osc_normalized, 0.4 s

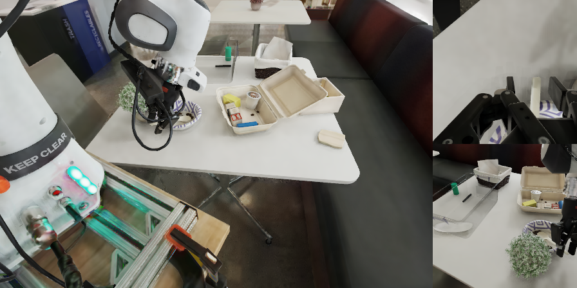R 274 29 45, -26 37 -90, 38 89 26, 44. Camera -55 -382 433, 62 37 -69, 49 -87 -3

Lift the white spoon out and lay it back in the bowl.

[0.003, 0.001, 0.001, 0.000, 0.000, 0.000, -0.02]
